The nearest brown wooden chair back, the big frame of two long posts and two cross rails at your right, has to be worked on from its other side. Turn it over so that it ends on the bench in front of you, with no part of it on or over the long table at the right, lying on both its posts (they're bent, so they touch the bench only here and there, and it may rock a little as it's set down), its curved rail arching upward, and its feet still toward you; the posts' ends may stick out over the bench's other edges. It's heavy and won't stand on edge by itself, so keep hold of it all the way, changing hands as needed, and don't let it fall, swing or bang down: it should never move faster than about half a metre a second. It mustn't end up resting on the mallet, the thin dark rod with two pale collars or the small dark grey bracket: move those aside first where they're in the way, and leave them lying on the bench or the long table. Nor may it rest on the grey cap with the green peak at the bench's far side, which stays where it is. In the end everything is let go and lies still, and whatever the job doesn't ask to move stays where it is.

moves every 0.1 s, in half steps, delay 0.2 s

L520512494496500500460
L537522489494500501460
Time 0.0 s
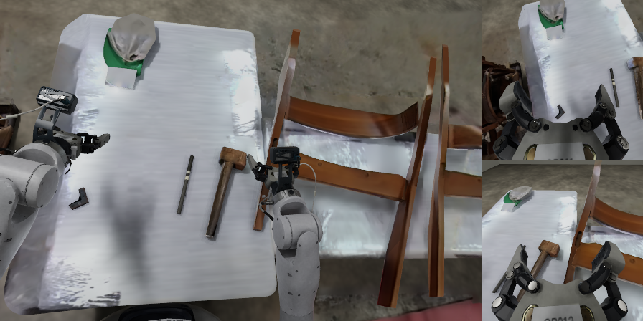C561 R560689355485523596599500515127e582715230 L440680351512558581599500485126e405689244

L557530483492502501460
L563534483490500501460e499488516
L569534482488502501462e496482520
L539518489494502505477
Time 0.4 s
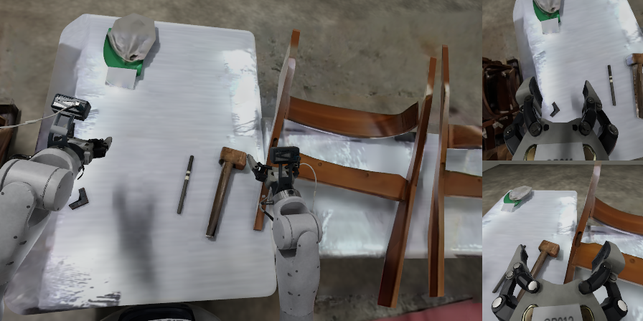C561 R560689355485523596599500515127e582715230 L448685349511562578599499486075e407690245

L539520489494502503492
L553530483490500501500
L567536482490500501500e508486525
L539520491494502503500e490476521
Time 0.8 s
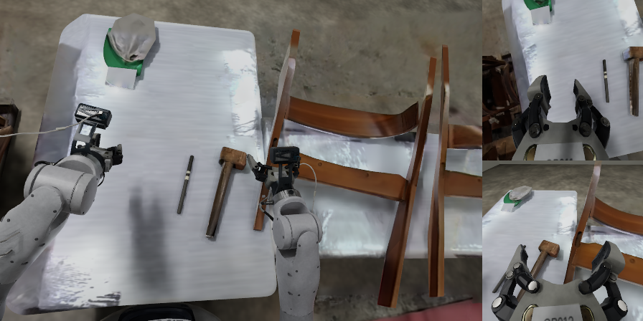C561 R560689355485523596599500515127e582715230 L457690346511567574599500486046e407688248

L535522491494502505500
L549530488492498503500
L566538478488502501500e521490528
L539522489492502501500e502482522
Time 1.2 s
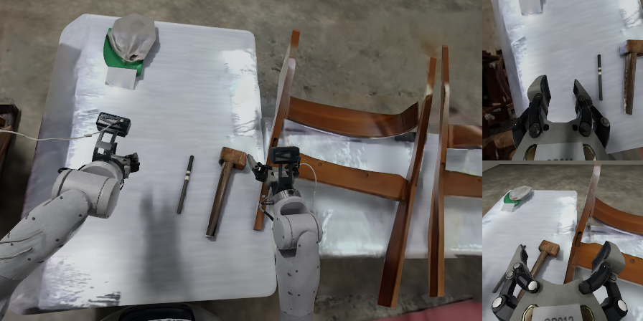C561 R560689355485523596599500515127e582715230 L467696344509571570599500487046e409686252

L535520491494500503500
L547530488492500503500
L567538480488502501500
L537522489492500501500
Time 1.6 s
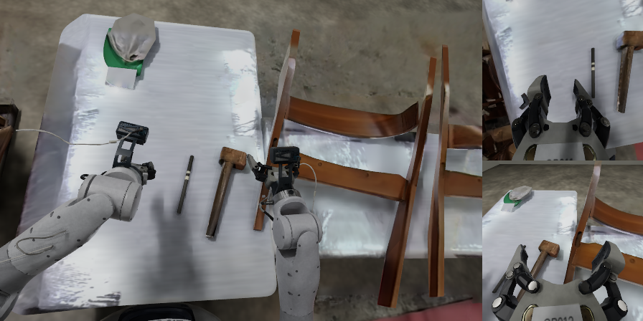C561 R560689355485523596599500515127e582715230 L476701341509575566599500487046e413685256

L537520489494500503500e516488519
L549530486492500503500e526490524
L565538480488502503500
L539522489492500501500
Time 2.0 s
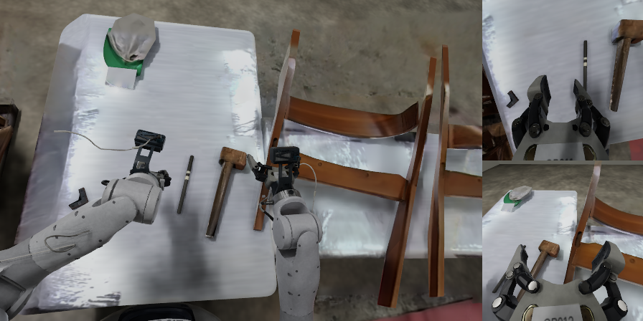C561 R560689355485523596599500515127e582715230 L486707338508579561599500487046e418684260

L534524495496500502500
L542534494494500503500
L547538492492500501500
L528522498
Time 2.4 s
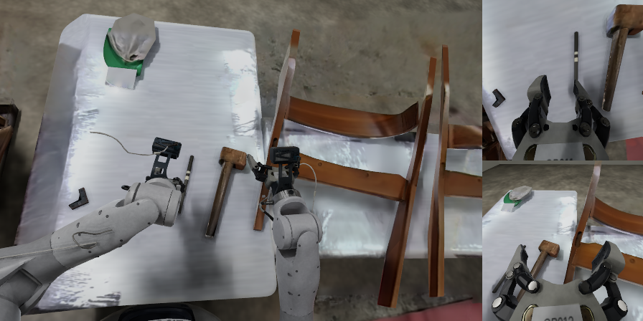C561 R560689355485523596599500515127e582715230 L495713335508582556599500487046e425684263

L516522505496500500500
L515526507
L512526505
L510522503
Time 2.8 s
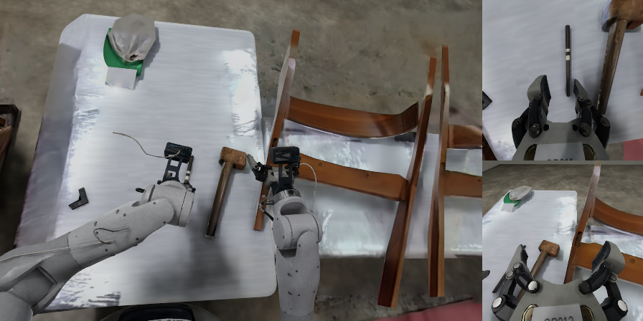C561 R560689355485523596599500515127e582715230 L501718335508584554599499487046e430685263

L510518503498500502500
L508516501
L508514503498500500500
L508514503
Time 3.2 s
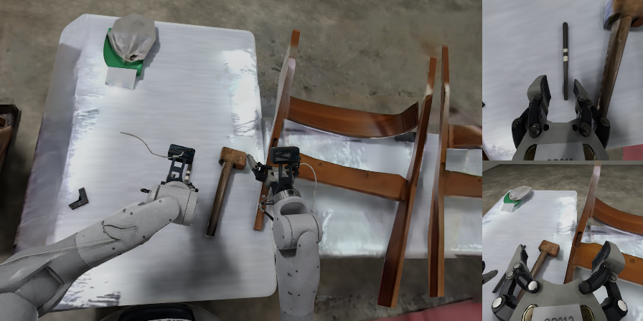C561 R560689355485523596599500515127e582715230 L503722336507585553599500487046e433687263

L508516501
L504510502
L502504500
hold
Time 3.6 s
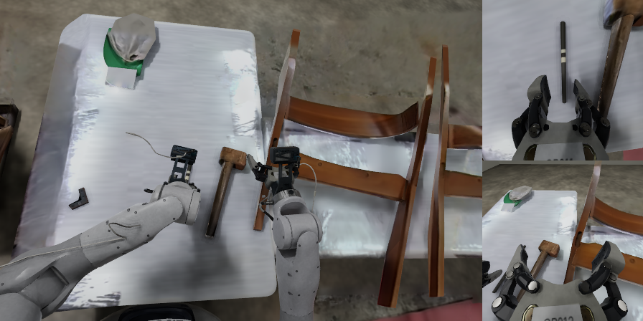C561 R560689355485523596599500515127e582715230 L504724337507585552599500487046e435687263

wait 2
L503524514
L506546528
L502558528
L502552526
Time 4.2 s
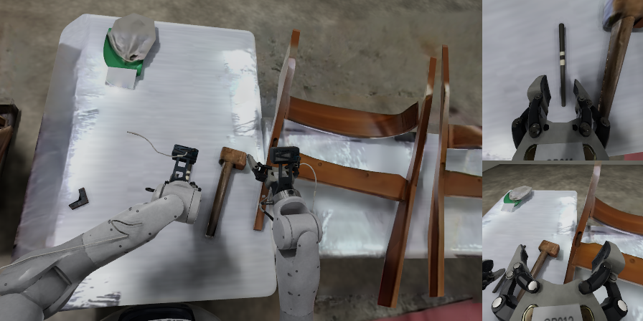C561 R560689355485523596599500515127e582715230 L505727339508585553599500486046e437688262

L502538518
L501518506498500500460
L500504500498500500460
L500500500498500500468
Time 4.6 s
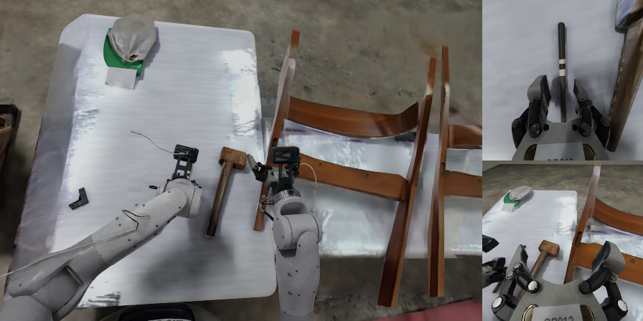C561 R560689355485523596599500515127e582715230 L506736344507585552599500487039e441689261

L500500500500500500487
L500500500500500500489
L500500500500500500489
L500500500500500500489
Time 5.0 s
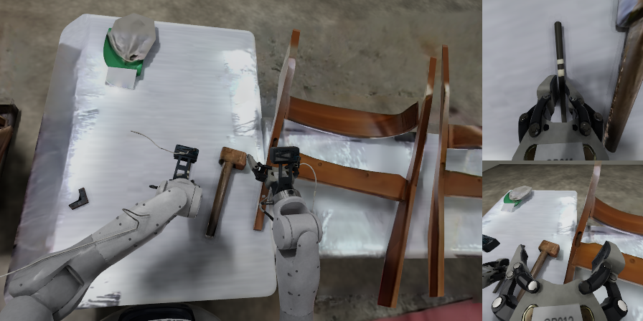C561 R560689355485523596599500515127e582715230 L506736344507585552599500487011e441689261

L500488500
L500476500
L500456502
L500442504e499488512
L501458506e503494506
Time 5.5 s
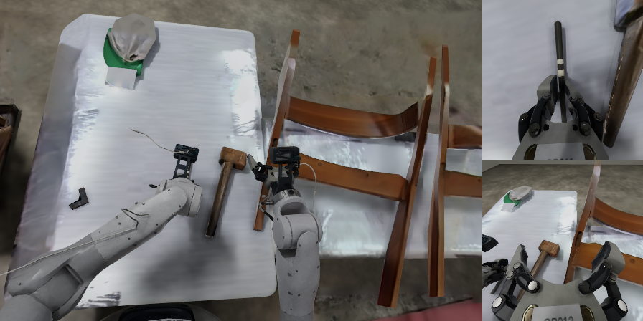C561 R560689355485523596599500515127e582715230 L506734343507586550599499487011e441689262

L505482506
L502496502
L502496502
hold
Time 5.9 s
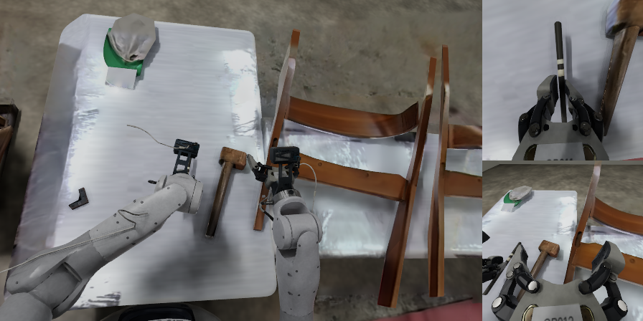C561 R560689355485523596599500515127e582715229 L505728343507586551599500487011e440687263

hold
R514500497503504506460 L490498483500508500490
R528500494507508513460 L483498465500516500490
R543502488510510519460 L473502446500522500490
R551504486510512523471 L472500434500526500490
